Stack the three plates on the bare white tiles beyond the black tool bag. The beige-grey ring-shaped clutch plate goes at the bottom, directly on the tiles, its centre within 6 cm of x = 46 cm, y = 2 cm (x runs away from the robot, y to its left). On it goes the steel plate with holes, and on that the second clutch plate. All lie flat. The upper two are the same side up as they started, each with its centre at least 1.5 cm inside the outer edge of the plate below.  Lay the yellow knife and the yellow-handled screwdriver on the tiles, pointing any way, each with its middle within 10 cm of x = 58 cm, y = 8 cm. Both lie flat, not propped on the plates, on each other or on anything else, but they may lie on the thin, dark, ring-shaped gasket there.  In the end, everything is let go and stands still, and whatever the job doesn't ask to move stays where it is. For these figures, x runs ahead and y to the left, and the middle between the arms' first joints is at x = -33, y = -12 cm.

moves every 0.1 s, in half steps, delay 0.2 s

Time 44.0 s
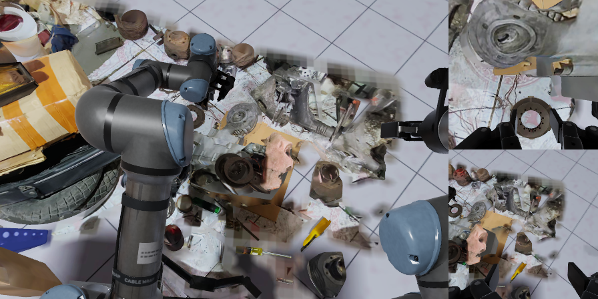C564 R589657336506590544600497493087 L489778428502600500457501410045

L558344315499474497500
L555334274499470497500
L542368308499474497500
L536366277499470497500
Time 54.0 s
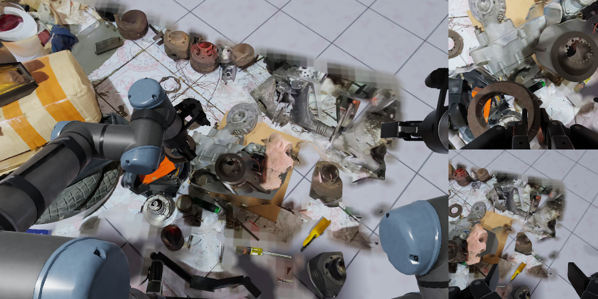C564 R589657336506590544600497493087 L474739362519598500563488423020

L504564682493460510490
L506590714492454512490
L506618732492448514490
L504600682495458511490
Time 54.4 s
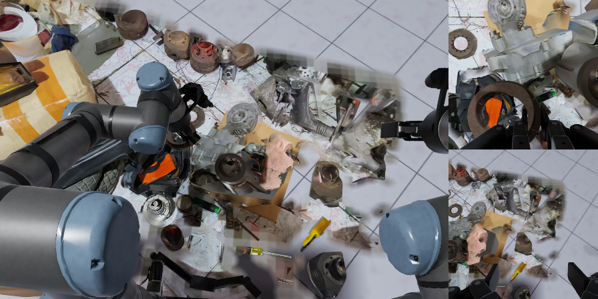C564 R589657336506590544600497493087 L475745383515599500575488435020

L505624685495456511490
L507648686495452511490
L507682697494448513490
L504652654495458511490
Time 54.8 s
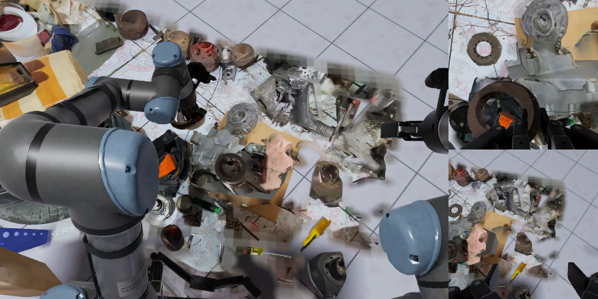C564 R589657336506590544600497493087 L475760406511599500586491451020

L505670647497456512490
L504684636497456512490
L502700631499454513490
L500706619499454513490
